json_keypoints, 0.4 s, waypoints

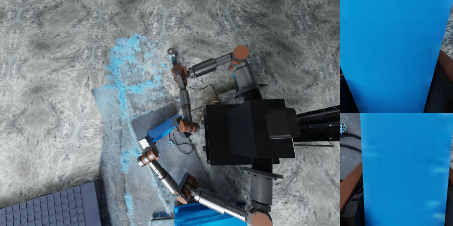R 400 -53 460, 36 -13 -92, 49 -82 30, 26. L 560 46 468, -9 -37 -93, 48 -83 28, 27. Camera 444 62 1497, -1 -21 -98, -100 3 0
{"right": {"points": [356.8, -37.8, 571.3, 389.2, -34.2, 453.6, 411.4, -71.5, 467.4]}, "left": {"points": [571.7, 90.0, 578.7, 571.7, 26.6, 474.2, 549.2, 65.3, 461.1]}}

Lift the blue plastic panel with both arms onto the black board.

{"right": {"points": [359.8, -32.9, 566.7, 399.5, -41.0, 453.3, 409.1, -57.3, 459.6]}, "left": {"points": [575.1, 95.7, 573.0, 569.3, 41.5, 465.6, 559.7, 58.0, 459.6]}}
